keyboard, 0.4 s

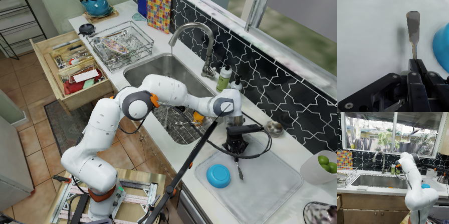R 334 951 395, 10 63 -77, -99 -1 -14, 5. Camera 1238, 0 81 58, 100 0 0

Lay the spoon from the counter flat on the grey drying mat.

> d6 f7 s10 x5
